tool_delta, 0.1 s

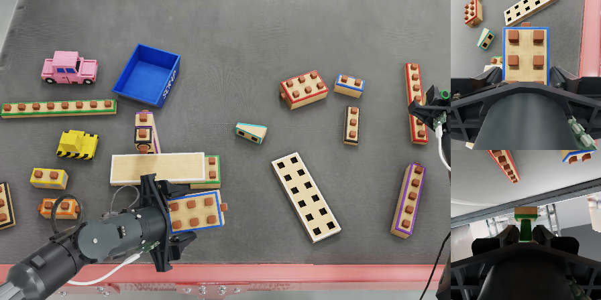R 450 680 484, 14 29 95, -95 -22 20, 17. L -51 740 257, 59 67 45, 19 43 -88, 63. Camera 840, 3 88 47, 100 -3 0

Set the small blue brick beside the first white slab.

R505483499495495491483 L500500500500500500459
